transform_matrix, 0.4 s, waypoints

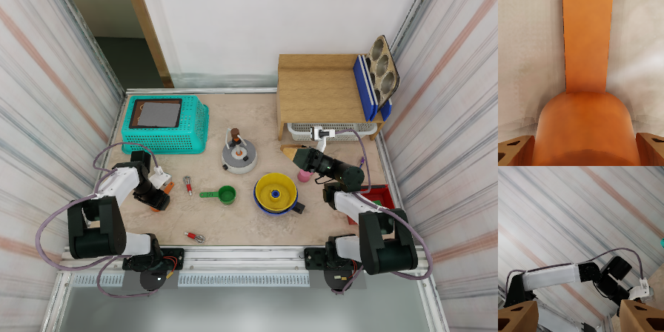R 243 -124 308, 26 93 28, 65 5 -76, 46. L 198 325 23, 0 0 -100, -41 -91 0, 56. Camera -168 -28 960, 48 1 -88, 0 -100 -1
right matrix: 0.719 0.647 0.255 0.243 -0.376 0.053 0.925 -0.124 0.585 -0.761 0.281 0.308; gripper: 0.046
left matrix: 0.911 -0.412 -0.003 0.198 -0.412 -0.911 0.001 0.325 -0.003 0.000 -1.000 0.023; gripper: 0.056

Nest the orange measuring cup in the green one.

right matrix: 0.719 0.647 0.255 0.242 -0.376 0.053 0.925 -0.124 0.585 -0.761 0.281 0.308
left matrix: 0.915 -0.404 -0.003 0.198 -0.404 -0.915 0.001 0.325 -0.003 0.000 -1.000 0.027; gripper: 0.052
